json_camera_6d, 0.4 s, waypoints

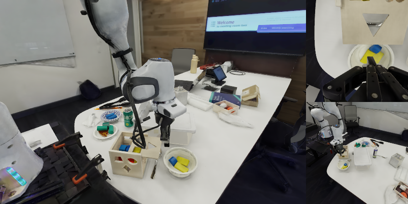R 57 175 607, 10 90 42, 19 -44 88, 0. Camera 586, -2 -90 -44
{"arm": {"position": [0.057, 0.175, 0.607], "rotation": [-0.977, 0.007, 0.214, 0.190, -0.436, 0.880], "gripper": 0.000}}

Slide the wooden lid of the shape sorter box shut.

{"arm": {"position": [0.058, 0.186, 0.623], "rotation": [-0.977, 0.008, 0.212, 0.188, -0.435, 0.880], "gripper": 0.000}}
